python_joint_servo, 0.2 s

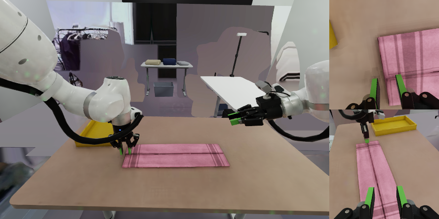R joints 69 -45 -65 -151 38 145 -101, 454 -238 202, 20 88 -43, 98 -22 0, 40. L joints -30 0 9 -140 1 139 -24, 447 228 32, 0 0 -100, 5 -100 0, 31. Camera -45 64 498, 89 -2 -45, -2 -100 2
right.servo_j([1.200, -0.781, -1.141, -2.628, 0.662, 2.525, -1.756])
right.gripper.move(0.040)
left.servo_j([-0.532, -0.007, 0.149, -2.437, 0.023, 2.429, -0.421])
left.gripper.move(0.031)

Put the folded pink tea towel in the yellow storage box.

left.servo_j([-0.532, 0.012, 0.149, -2.446, 0.013, 2.462, -0.415])
left.gripper.move(0.032)
